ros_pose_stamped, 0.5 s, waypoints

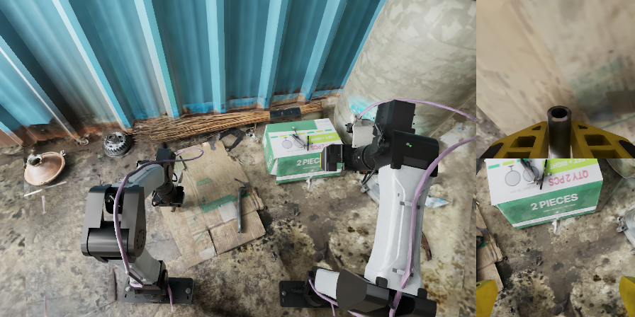R 276 -276 320, 50 -1 -87, 0 -100 1, 94. L 272 228 27, 4 -2 -100, -1 -100 2, 15. Camera -92 15 855, 57 -1 -82, 2 -100 3
right_pose: {position: {x: 0.2759, y: -0.2757, z: 0.3201}, orientation: {x: 0.966, y: 0.000, z: 0.258, w: 0.003}}
right_gripper: {position: 0.0944}
left_pose: {position: {x: 0.2718, y: 0.2281, z: 0.0265}, orientation: {x: 1.000, y: -0.003, z: 0.023, w: 0.011}}
left_gripper: {position: 0.0152}

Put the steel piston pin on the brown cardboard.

left_pose: {position: {x: 0.2709, y: 0.2292, z: 0.0183}, orientation: {x: 1.000, y: -0.001, z: 0.023, w: -0.001}}
left_gripper: {position: 0.0000}
